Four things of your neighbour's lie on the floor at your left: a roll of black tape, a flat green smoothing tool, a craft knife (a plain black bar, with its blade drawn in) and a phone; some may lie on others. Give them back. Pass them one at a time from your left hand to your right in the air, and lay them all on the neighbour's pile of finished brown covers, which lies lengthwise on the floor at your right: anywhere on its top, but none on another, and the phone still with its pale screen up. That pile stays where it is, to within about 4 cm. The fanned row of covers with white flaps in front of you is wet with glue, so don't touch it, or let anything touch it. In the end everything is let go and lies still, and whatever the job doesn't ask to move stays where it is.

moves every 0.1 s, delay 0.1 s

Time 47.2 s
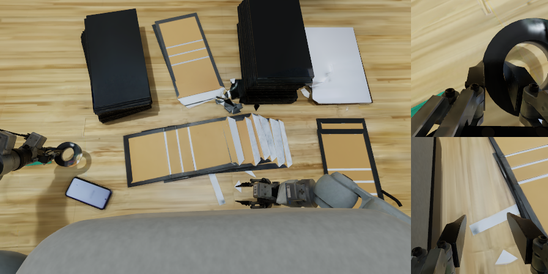C573 R535690257431572501503501600046e635588195 L372711300516591538592500461020e376577211

R493500497500496500500 L528496475501513500490
R494500498 L528496475501513500490
R495500500 L529496473500513499490
R496500500 L529496474500513499490
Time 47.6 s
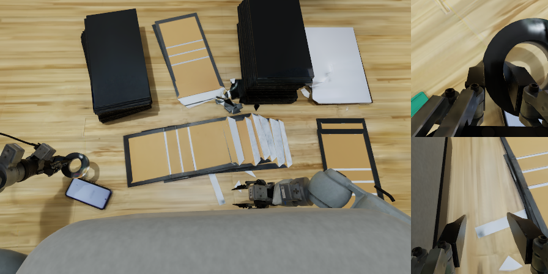C573 R533691255431572497497501600046e635591197 L383709291523590536583500445020e373568211

R496500500 L529497472500512499490
R496499500 L529496472500512499490
R496499501 L529496471500513499490
R495499501 L529496472500513499490
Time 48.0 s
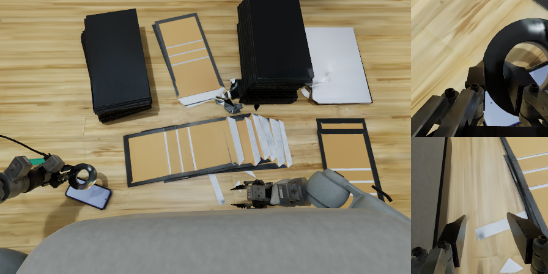C573 R531691255431573497497502600046e634592197 L393707281530590532572501431020e372560213

R495499500 L529497472500513499490
R495499500 L530496472500513499490
R496499500 L530496472500512499490
R495499500 L530496474500512498490
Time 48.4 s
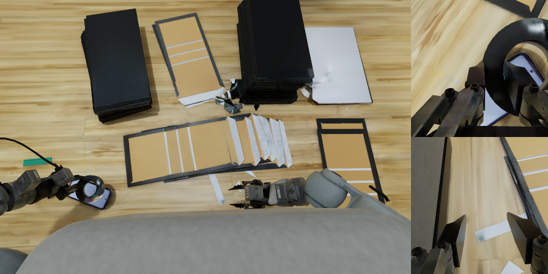C573 R530691255431573497497502600046e633593197 L404706271536589527558501418020e371555217

R495499500 L531496476499512498490
R495499500 L532496483500509499490
R496499500 L534496490500508499490
R495499500 L537497495500506498490
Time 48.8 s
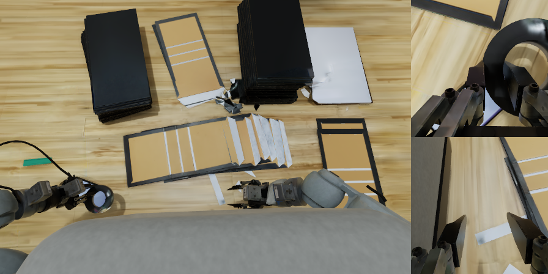C573 R529691255431573497497502600046e633594196 L415704263540589521545501410020e371553219

R495499500 L539497503501504498490
R495499500 L540497506501504498490
R496499500 L540496508501505498490
R495499500 L540496509501504498490
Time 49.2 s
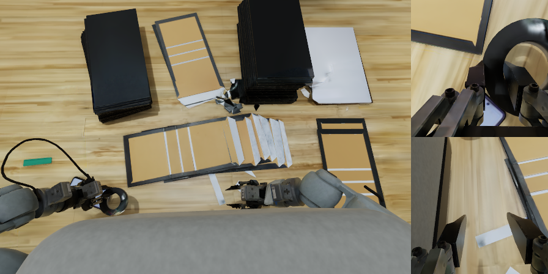C573 R527691255431573497497502600046e632595196 L429704262543589517538500407020e371558214

R495499501 L540495509501504497490e506525481
R495499501 L540495507501504497490e508526482
R496499500 L538496509502503498490
R496499500 L539496509502504498490
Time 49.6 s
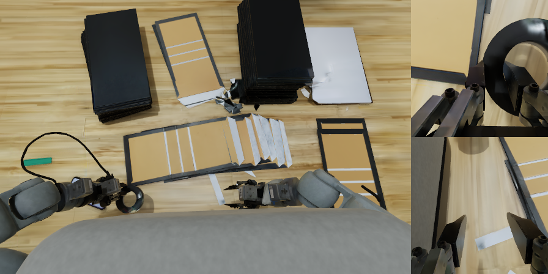C573 R526691255431573497497502600046e631596196 L444703264546588515532500405020e374568208

R495499500 L540496506501504498490
R495499500 L540496506501504498490
R495499500 L541496506501504498490
R495499501 L540496506500504498490
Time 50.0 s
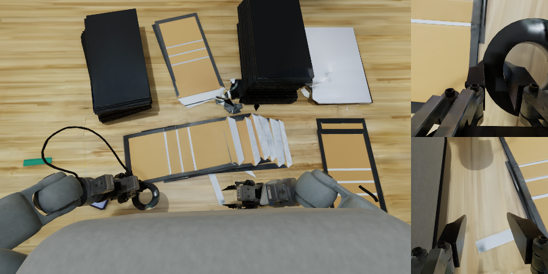C573 R524692255431573497497502600046e630597196 L459703266547587513526500403020e377578205

R495499500 L540495506500505498490
R496498500 L539496507501505498490
R496499500 L540496507501504498490
R495499501 L539496505501504498490
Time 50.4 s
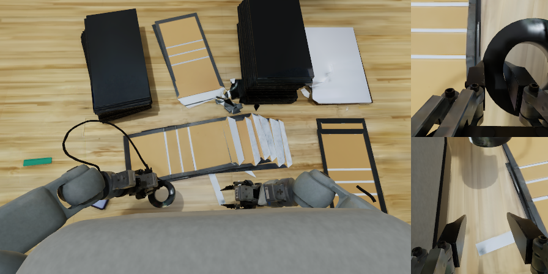C573 R523692255431573497497502600046e630598196 L473702268549586510519500402020e383590206

R495499500 L540495506501504498490
R496499500 L539496505500504498490
R495499500 L540496506500505497490
R495499500 L538497506500505498490
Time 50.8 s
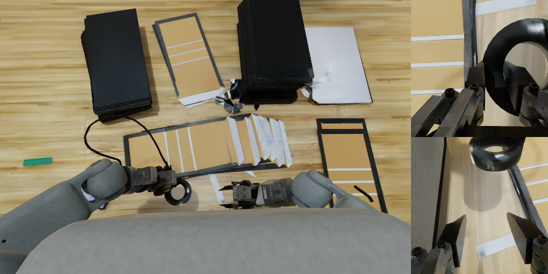C573 R522692255431573497497502600046e629599196 L488701270552585507513500401020e389601208

R495499500 L537498506500504499490e522527507
R496499501 L535497504501504498490e522525506
R496499501 L530497503500503498490
R497499500 L522499503
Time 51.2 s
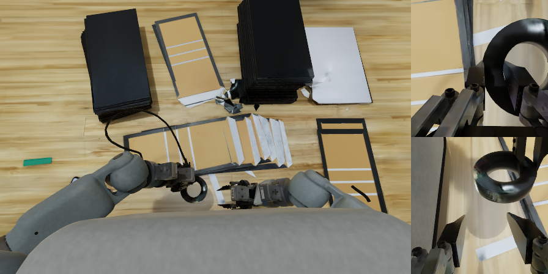C573 R520692255431573497497502600046e628600196 L502700272553584504507500400020e397610212

R498499500 L513499503500501500490
R498499500 L511500501500502499490
R498499500 L511500501
R498499500 L513499501
